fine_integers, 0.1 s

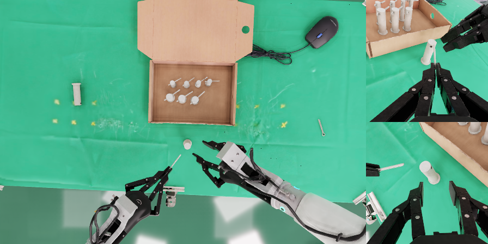R 346 -41 59, 28 65 -70, 75 -61 -26, 40. L 290 50 81, 66 -63 -41, -58 -78 24, 3. Camera 455 -1 871, -4 1 -100, 1 -100 -1
34576,-4076,5857,-23010,-9534,-7440,3972,29000,4965,8110,22026,-5487,12731,316

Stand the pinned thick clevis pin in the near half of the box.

34666,-1981,3450,-22321,-12428,-8959,4056,28372,6907,7025,21902,-8283,13225,0
